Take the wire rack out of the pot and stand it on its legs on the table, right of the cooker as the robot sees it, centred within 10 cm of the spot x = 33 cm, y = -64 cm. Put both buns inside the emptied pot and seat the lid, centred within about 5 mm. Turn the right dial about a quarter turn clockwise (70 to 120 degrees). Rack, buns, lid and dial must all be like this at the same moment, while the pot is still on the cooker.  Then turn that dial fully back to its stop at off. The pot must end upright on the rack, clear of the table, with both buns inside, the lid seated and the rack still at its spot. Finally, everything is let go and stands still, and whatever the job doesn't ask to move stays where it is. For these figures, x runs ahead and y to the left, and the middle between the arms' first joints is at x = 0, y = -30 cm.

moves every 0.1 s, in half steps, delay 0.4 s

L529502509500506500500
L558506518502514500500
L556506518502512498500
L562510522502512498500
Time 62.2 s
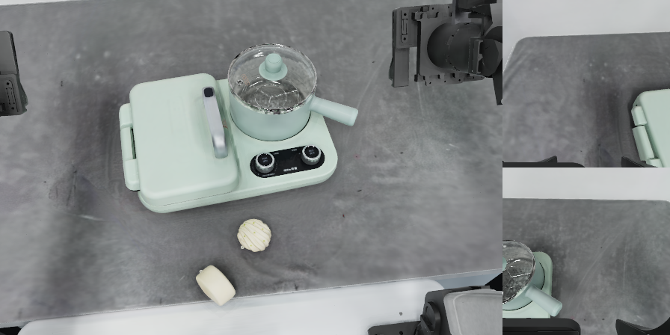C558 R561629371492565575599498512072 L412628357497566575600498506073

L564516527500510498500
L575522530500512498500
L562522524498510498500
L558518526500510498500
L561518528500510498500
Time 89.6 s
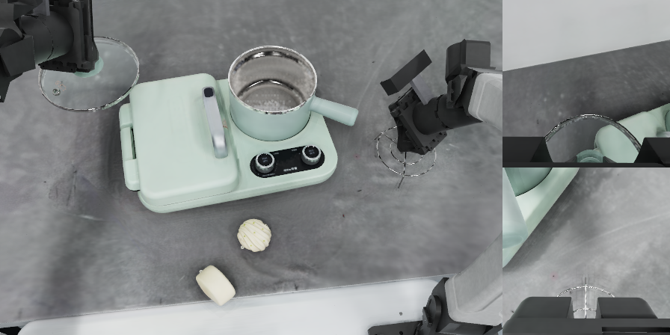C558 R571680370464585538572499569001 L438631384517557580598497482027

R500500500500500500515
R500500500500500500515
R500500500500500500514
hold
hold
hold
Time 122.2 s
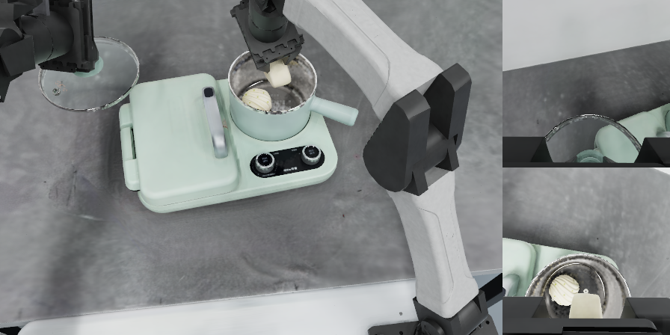C558 R511649390502588547592480534024 L438631384517557580598497482027

R505556513492500495500
R503552512
R503546512
R503542510
R501534512
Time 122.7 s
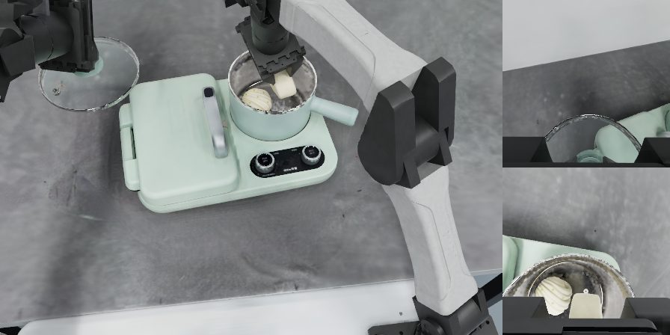C558 R514658392506591542591478535024 L438631384517557580598497482027

R499526514
R499522514
R499522512
R501516512
R499506512
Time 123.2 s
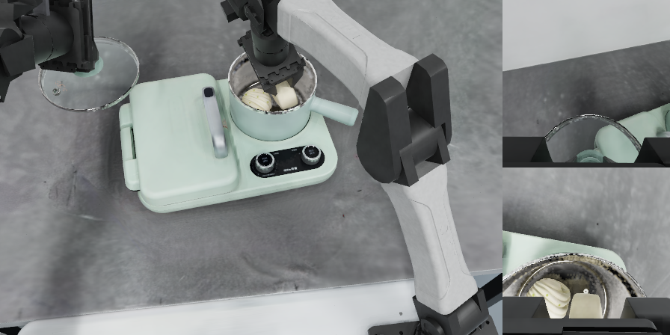C558 R516665392508592539590477536024 L438631384517557580598497482027

R497496512506500503500
R497496510506500503500
R499496508
R499496508
R499494506
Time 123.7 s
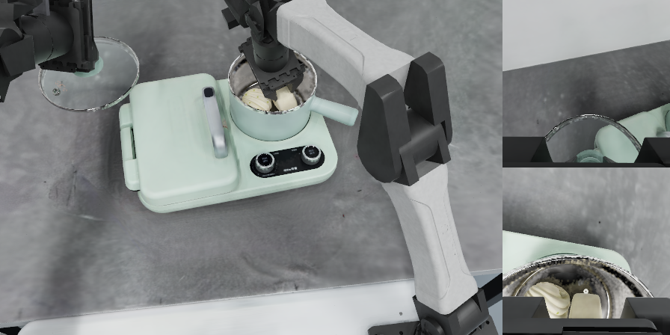C558 R516669393508592538590477536024 L438631384517557580598497482027

R499492506
R502492504
R502494502
R502494500
R502494500
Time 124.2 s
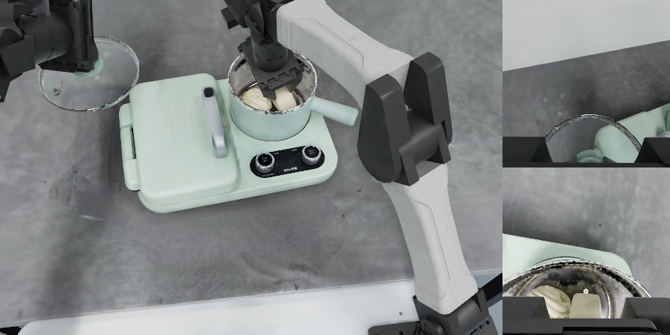C558 R515669393508591540590477536024 L438631384517557580598497482027

R500494498
hold
hold
hold
hold
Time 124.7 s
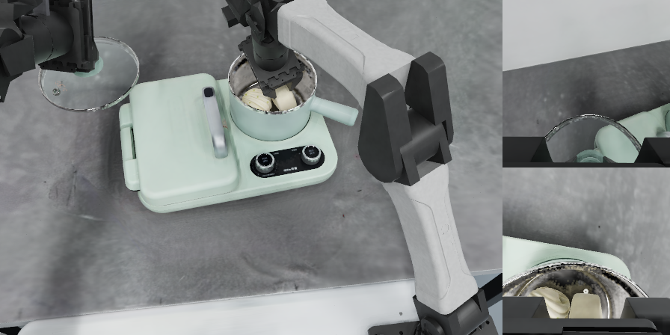C558 R516669394507591540591477536024 L438631384517557580598497482027

hold
R500502500500500500524
R500502500500500500524
R500502500500500500517
hold
hold
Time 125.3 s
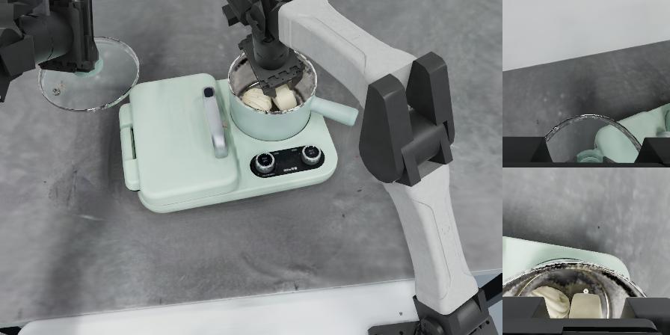C558 R516668394507591541591477535027 L438631384517557580598497482027

hold
R494470499
R488440495
R486442497
R484440494504500502500 L522502504500504500490
R488458479500500500500 L542502506500508500490
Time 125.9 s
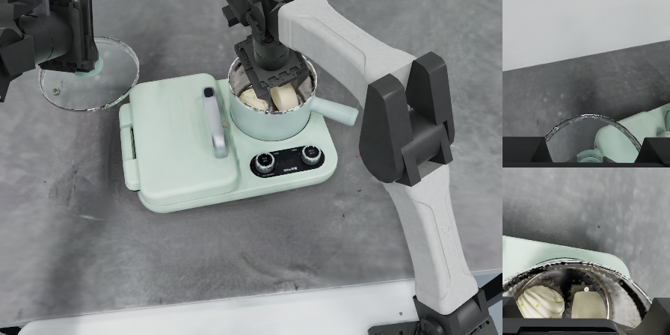C558 R516668394507591540591477535049 L438631384517557580598497482027

R485454470500500502500 L555502510500510500490
R493448455503498508525 L577502516500514500490
R504446440509496513525 L588500521502514500490
R516448425508496517516 L592498523502514498490
R501460454510496517500 L562496518502508498490
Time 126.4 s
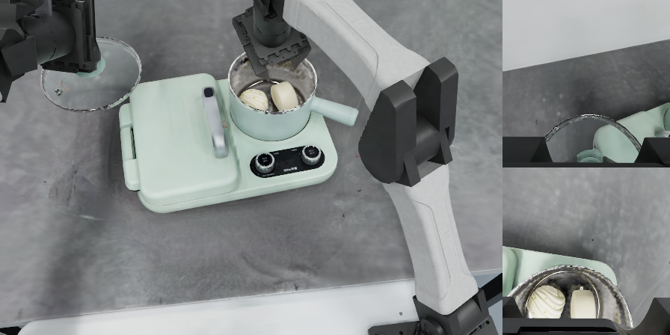C558 R514655395504589546591478534049 L440632384518558580598497480027

R494480463510494519500 L560494520502508498490
R496506455506494519500 L564492521504508498490
R511522431500492516500 L580492524504510498490
R501510450501492514500 L565498517502508498490
R498502456506492519500 L571500515500510498490
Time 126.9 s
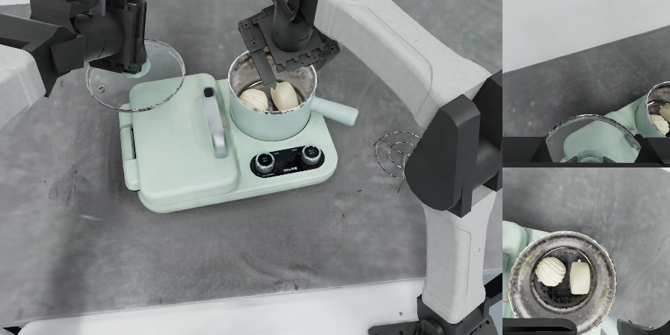C558 R519644383499586550592481535074 L457633386528559576595497468027

R498508456510492521500 L573500517500510498490
R513524435506490521500 L584496523502512498490
R505518454503492514500 L563500514500508498490
R500518464506492517500 L569504509498510500490
R499526466508492519500 L571506511498512500490
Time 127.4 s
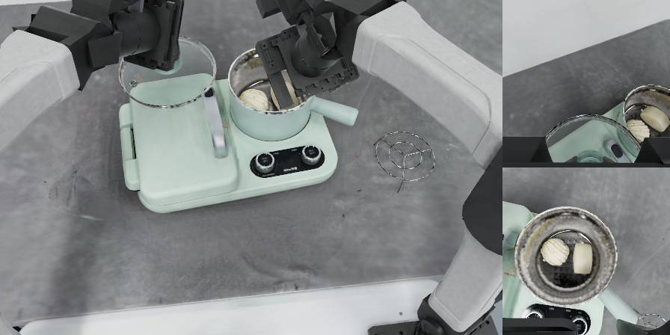C558 R524646371491585552592487537074 L470633388534558574592498460027

R514544445506490519500 L585504517498514500490
R506528462505492513500 L563508508498510500490
R498518480507492513500 L568512505496512502490
R495514491507494513500 L570512505496512502490
R502526480505494513500 L585508513498514500490
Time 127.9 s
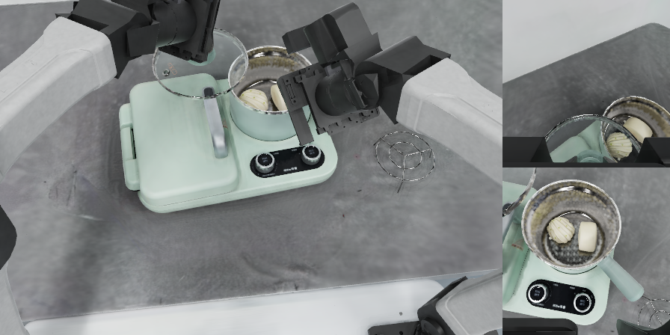C558 R530651358483582555592493539074 L484633392540556572588498453027

R502520482501496508500 L566510507498512502490
R497510494499496506500 L562516498496514502490
R489502505 L556520500494514503490
R489504507 L556518504496514502490
R492506503 L552518503496512504490
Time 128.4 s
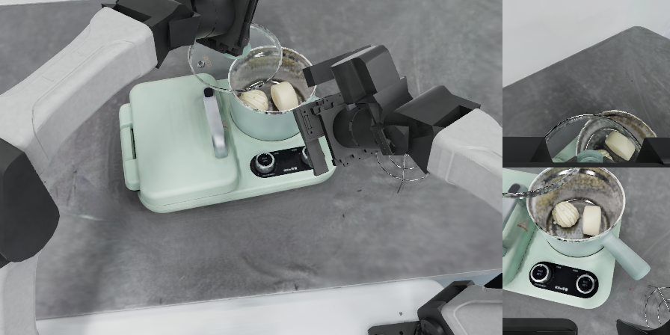C558 R533655351476578558591497542074 L498633396546555569584498446027

R494508503 L545522495496512504490
R496508504 L533526491496510504490
R496508502 L521530490496508504490
R498506502 L515530495496506504490
L512536497496504504490
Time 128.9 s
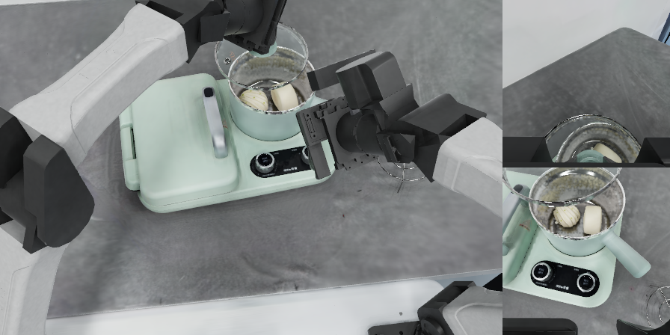C558 R533655351474577558591499542074 L509634398550555566581497441027

L514542497496504504490
L516544498496504504490
L516544498
L516534500
L516528500
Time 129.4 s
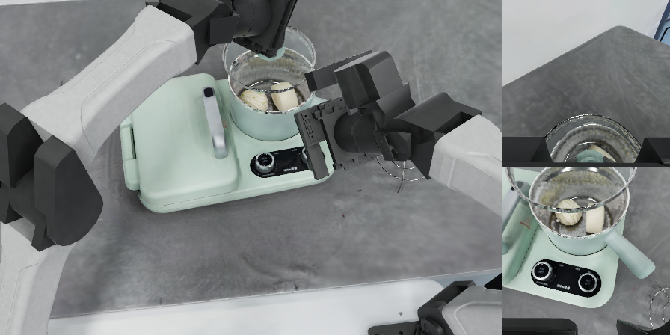C558 R532656351473578557590499543074 L511635397551556565579497439027

L514522499
L514520499
L514522499
L512522499
L512522499
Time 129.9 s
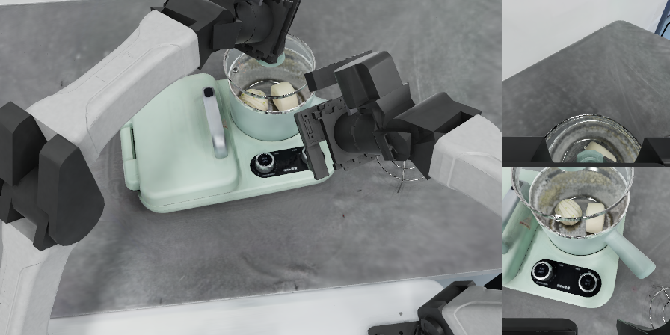C558 R532656351474578557590499543074 L511639397551558564579497439027

L506518499
L502510498
hold
L500494502
L500490502
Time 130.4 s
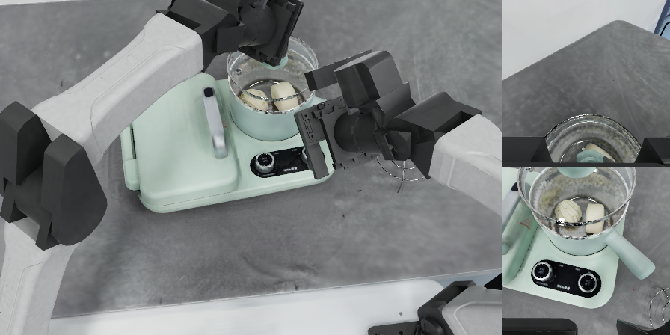C558 R532656351473578557590499543074 L513641397551558563579497438026

L500492502
L500492500
L500492500
L500494500
L500492500
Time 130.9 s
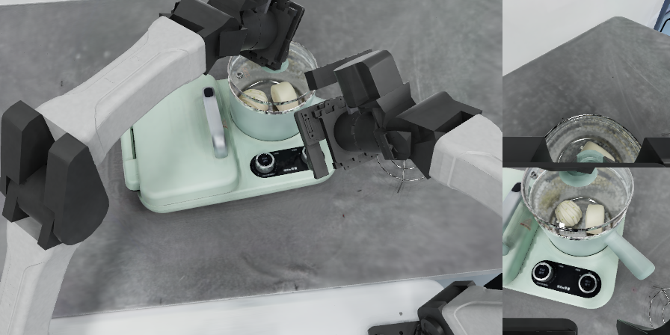C558 R532656351473578557590499543074 L513642397552558563578497438026

L500492500
L500494502
L500494500
L500494500
L500494502
L498494502
L500494500
L500494500
L498496500
L498504500
L498516500
L498516500
L496520498
L496520498
L496518498
L496514498
L496514496
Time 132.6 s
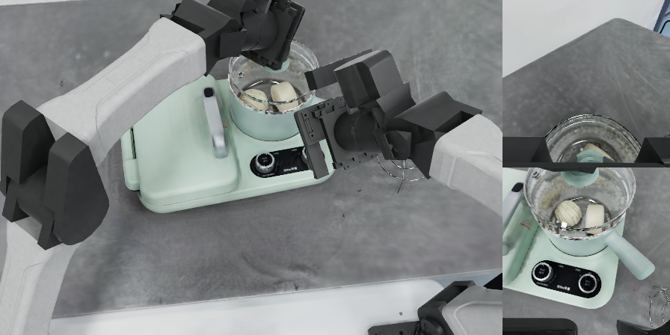C558 R532656351473578557590499543074 L514643397552558563578497438026

L496512496
L496512496
L496508496
L496506496
L494506495
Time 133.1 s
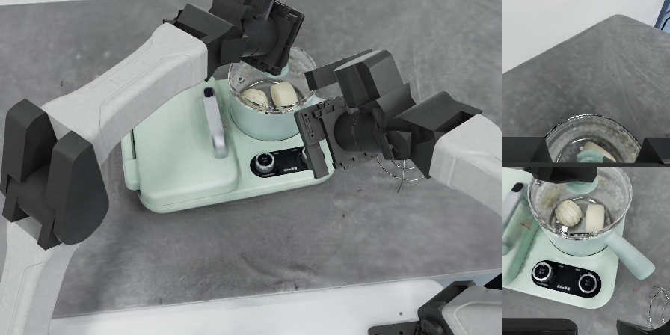C558 R532656351473578557590499543074 L514646397552558563578497438026

L494506495
L496506496
L496506496
L496506496
L496506496
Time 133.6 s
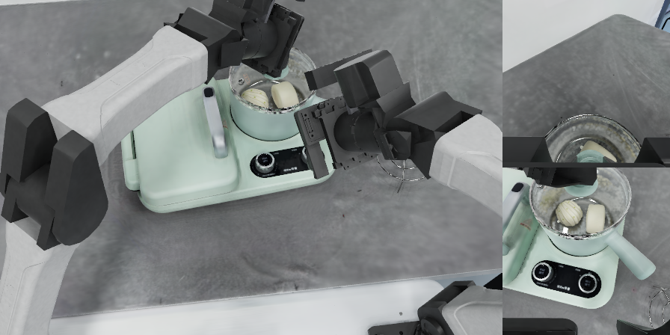C558 R532656351473578557590499543074 L514647397552558563578497438026

L496506496
L496506496
L496506496
L496506496
L496506496
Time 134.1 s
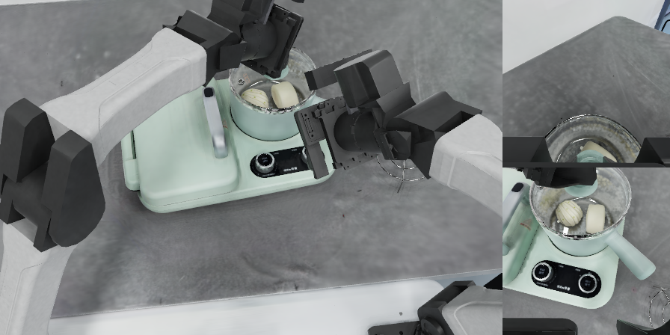C558 R532656351473578557590499543074 L514647397552557564578497438026

L498506496
L498506496
L496506496
L496506496
L496506496
L498506496
L498506496
L498506496
L496504498
L496504498
L496504498
L498504496
L498504496
L498504496498500502524
L498504498498500500524
L498504498498500500523
hold
L505490507
L503492506
L503492506
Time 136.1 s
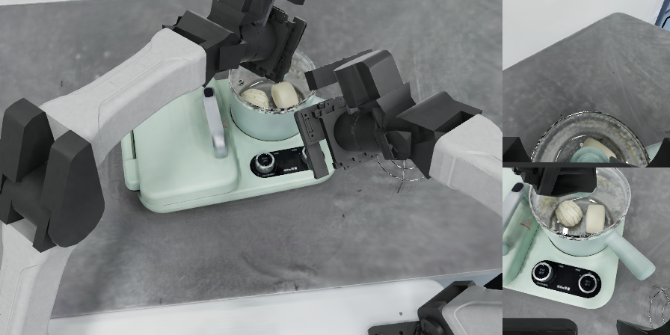C558 R532656351473578557590499543074 L513648396552559562578497438049

L505492507
L493468491504500498523
L480446476504500498523
L479444474504500498514
L461442466504496498500
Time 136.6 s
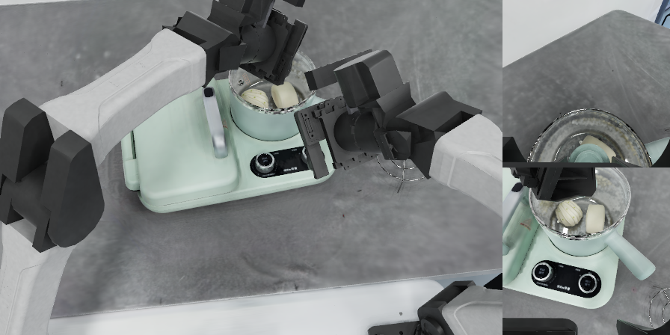C558 R532656351473578557590499543074 L513648396552559562578497438050

L446454462
L432470457498492502500
L446480474498492502500
R495508510496496498479 L440488480498490502500
R492518521494492495479 L430498479498488504500
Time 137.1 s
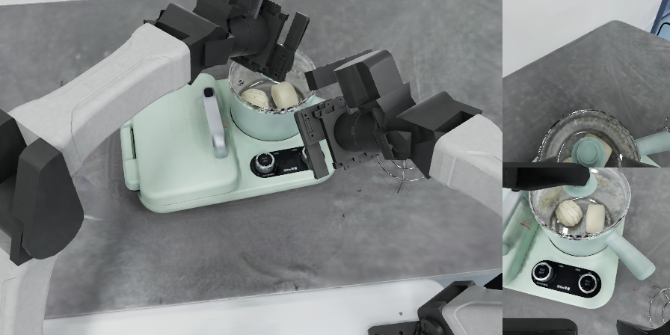C558 R532656351473578557590499543074 L509639391553556563578497437074

R487526531492488495491 L416506471496486504500
R490520523494490495509 L434500481498488502500
R485518531496486498500 L433490483502488500500
R480518538496484498500 L432488481502488500500
R477522544494484497500 L426494476500486500500
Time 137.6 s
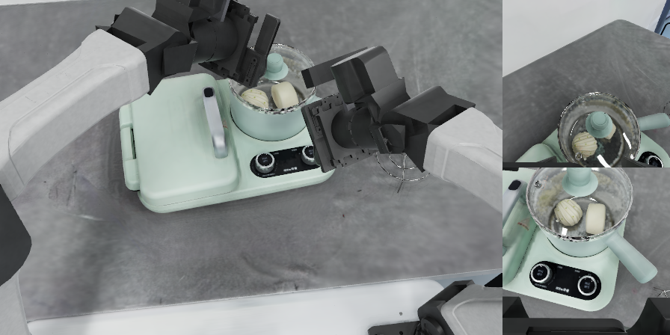C558 R532658353474580554590499544049 L497634383550557565580497441074

R480522536496486498500 L439492486502488500500
R483520526500488500500 L449494491502490500500
R486518523504490502500 L459500492500492502500
R488518521504492502500 L463506492498492502500
R488520521504494502500 L466506495498492502500
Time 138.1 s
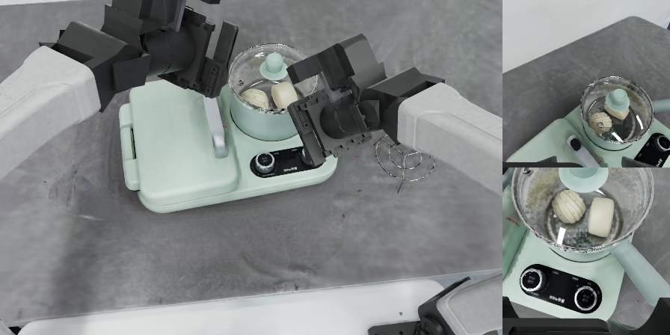C558 R530663358475585546587499550053 L483632377545557568584497446074

R490516515 L474506495498494502500
R493516513 L484508498
R493518511 L492510501
R495524510 L494512501
R495530506 L494512503
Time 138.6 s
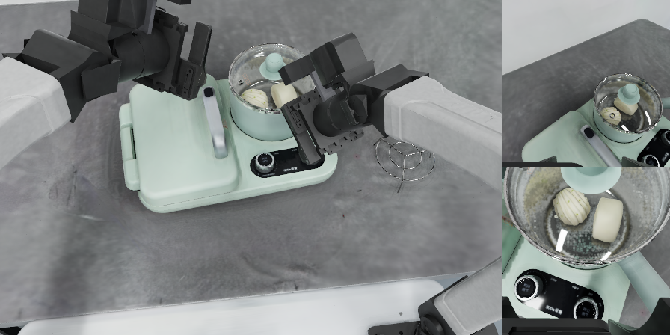C558 R529667361473586544584499554053 L475630375543556571587497450074

R498532502 L494512503
R500530500 L494512503
R500524498 L496512502
R500520498 L498512502
R500518496 L498510500
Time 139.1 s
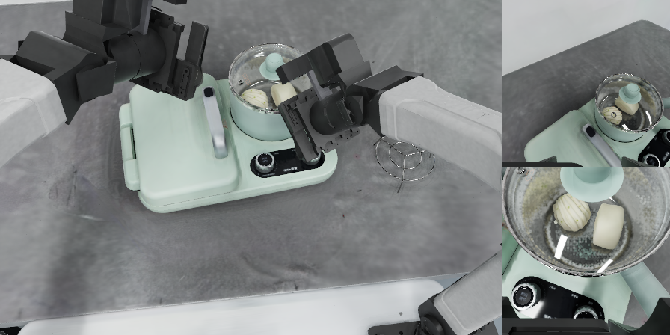C558 R528669363472585545584499554053 L475630375542556571587497451074

R500518496 L500510500
R503520494 L500510500
R503516494 L500508500
R500510498 L500508502
L500508502
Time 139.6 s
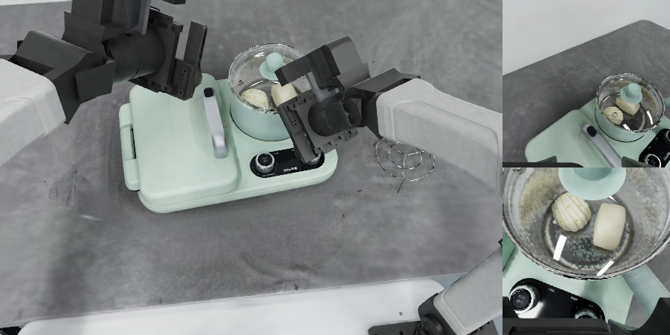C558 R527670363472584545584499554053 L474630375542556571587497451074

L500506502
hold
hold
hold
hold
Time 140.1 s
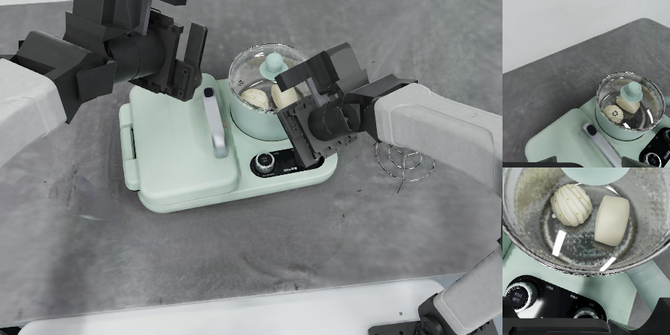C558 R528672363472585545584499555053 L474631375542557571587497451074

R500500498500500500460
R500500498500500500460
R500500498500500500460
R500500498498500500470
R500500498498502500470
R502500498500502500470
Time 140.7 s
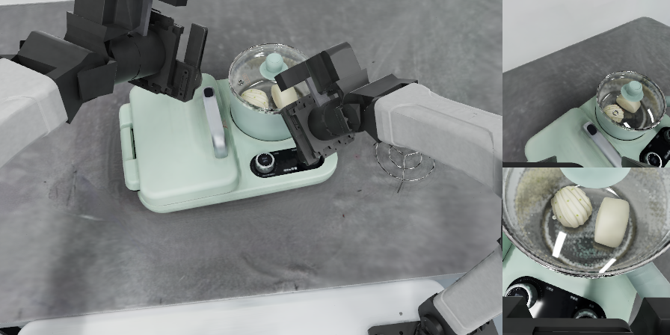C558 R528672363472585545584499555035 L474631375542557571587497451074

R502500498500522500490
R502500498500540500490
R504500498498566500490
R506500501500582500490
R506500501500598500490
R506500499498606500490
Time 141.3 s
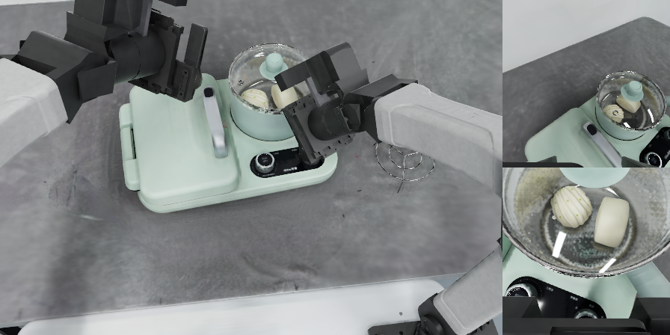C558 R527672363473585545585499553030 L474631375542557571587497451074

R508500499498612500490
R508500499500614498490
R508500497502616498490
R508498497502614498490
R507498495504610498490
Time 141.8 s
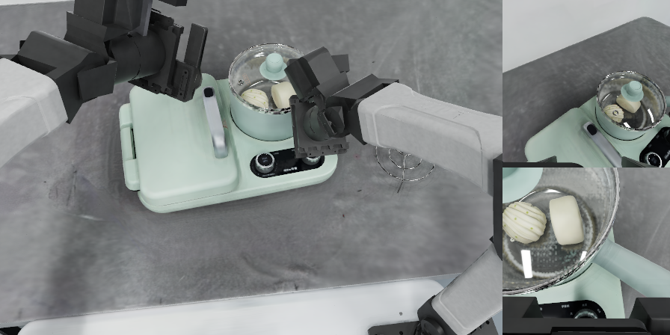C558 R527672364497585553600499506030 L474631375542557571587497451074

R507498495504604496490
R507498495507594495490
R505498494507584495490
R505498494506558497490
R502498496504534496490
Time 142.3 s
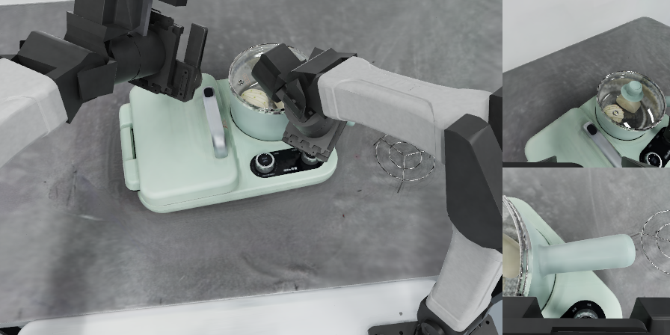C558 R528672366528586542585498447030 L474631375542557571587497451074

R502498496504518496490
R500498498504510496490
R500498498502508496490
R500498498502506496490
hold
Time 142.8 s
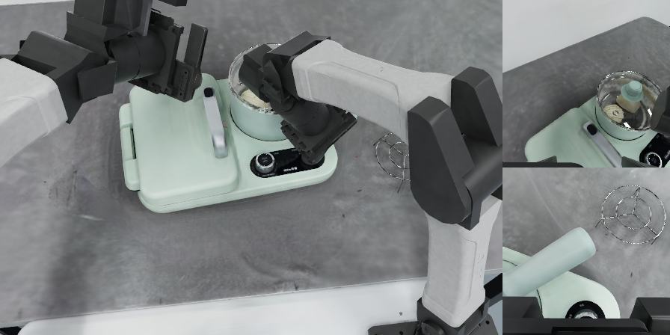C558 R528672366545585526553498415030 L474631375542557571587497451074

hold
hold
hold
hold
hold
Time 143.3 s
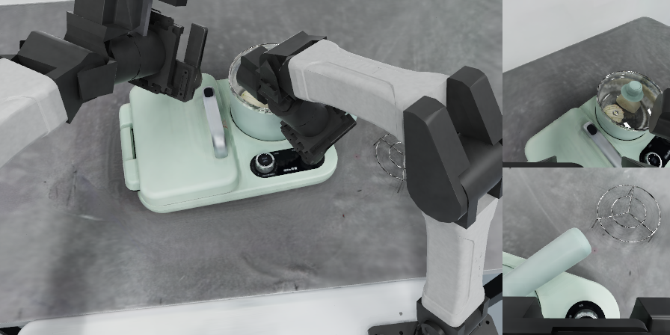C558 R528672366547584526550499413030 L474631375542557571587497451074

R500498500500478500490
R498498500500458500490
R498498500500432500490
R498498502498414502490
R498498502498402500490
R496498502496392500490
R494498499496384500490
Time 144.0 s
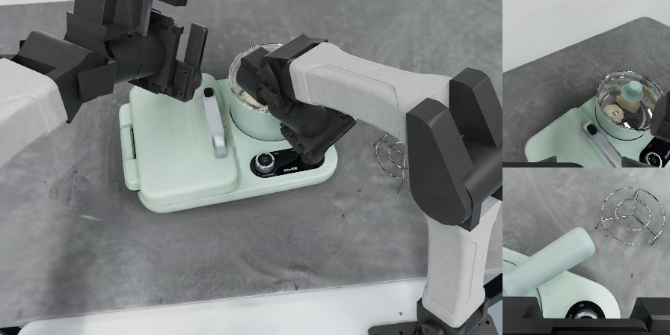C558 R528672366545584531557499418030 L474631375542557571587497451074

R494498499494380499490
R494498497494376497490
R496498496496376498490
R496498496498380496490
R496498496500384498490
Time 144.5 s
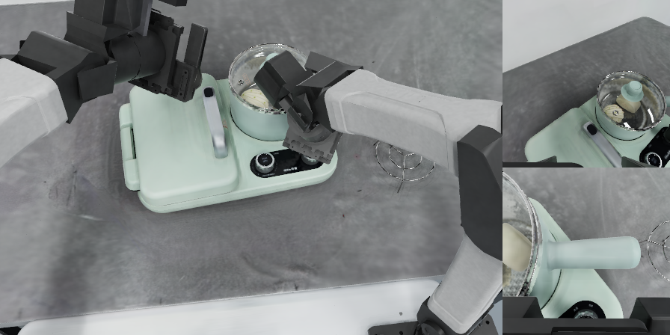C558 R527672365521583551592500461030 L474631375542557571587497451074

R496498496500394498490
R499498494502402498490
R498498496504430500490
R500498496504454500490
R502498496506474501490
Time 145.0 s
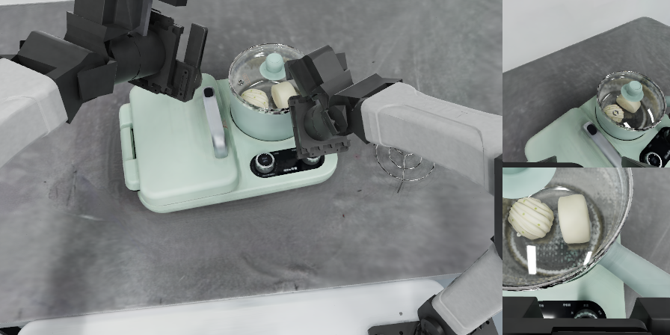C558 R527672364490585551598500520030 L474631375542557571587497451074

R502498496504482502490
R502498498504486502490
R502498496504488502490
R502498498504490500490
R502498498504490500490
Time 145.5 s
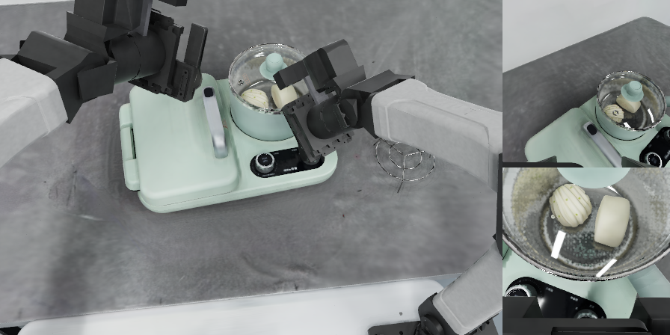C558 R527672363472586543584500554030 L474631375542557571587497451074

R502498498502492498490
hold
hold
hold
hold
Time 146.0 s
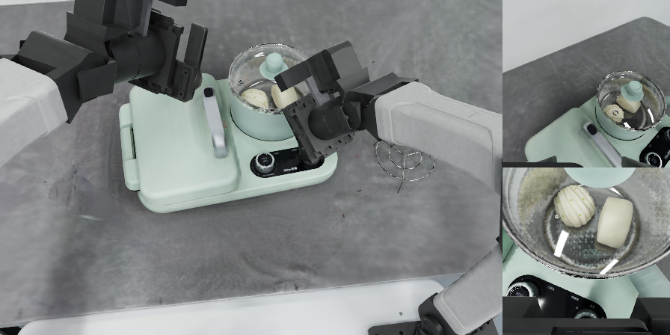C558 R527672363470585543582500557029 L474631375542557571587497451074

R502498498500500498523
R502498500500502498523
R502498500500502500522
R500496502500508502500
R495496506502510504500
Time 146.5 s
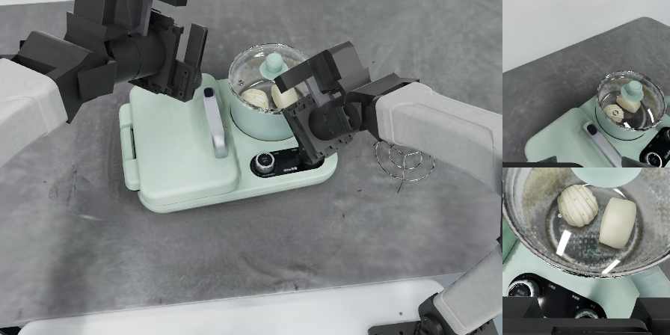C558 R528672363469585543581500559030 L474631375542557571587497451074

R495496506502510504500
R497496506502508504500
R497496506502506504500
R500470502504498504521
R502444496506492505521
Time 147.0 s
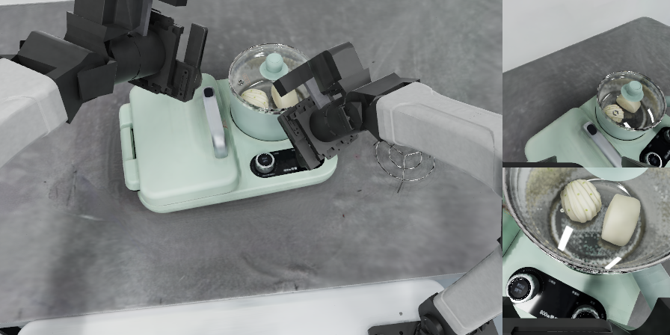C558 R528672362469586541579498561052 L474631375542557571587497451074

R509406493507482507513
R515378493509474507500
R521386512511464509500
R526414521509456509500
R529460531503448508500
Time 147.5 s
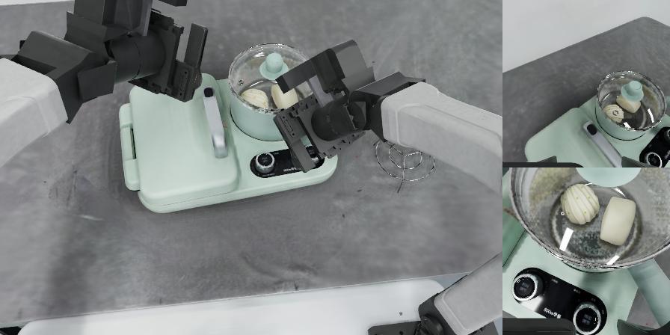C558 R529669361468585542580500560075 L474631375542557571587497451074

R527490533501446506500
R510506525499454506500
R502510522499456506500
R500504522501462506500
R501498530505466507500
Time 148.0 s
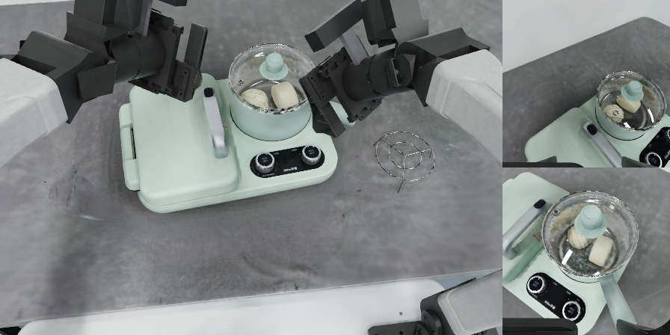C558 R535649367454577544569499572074 L474631375542557571587497451074

R505498531505472507500
R502500524504476504500
R500502520502478504500
R500502520502480504500
R504504521502480504500
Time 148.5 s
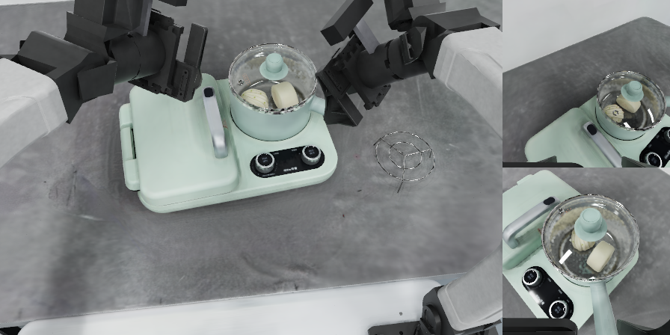C558 R538650372444575535554501584074 L474631375542557571587497451074

R504504522502482504500
R504504519502484504500
R501504512502488504500
R499502508500490502500
R497502508500492502500
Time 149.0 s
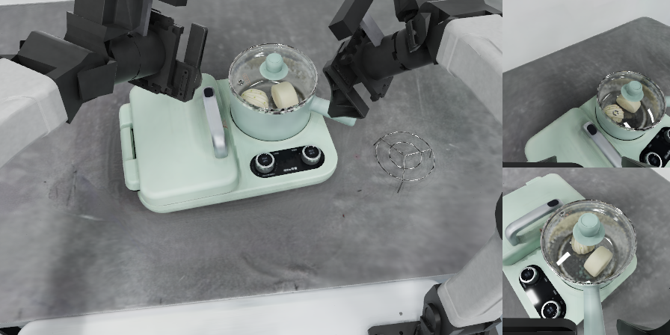C558 R539650375439573531546500589074 L474631375542557571587497451074

R497504508500494502500
R497504508
R499504508
R499504508
R499502506
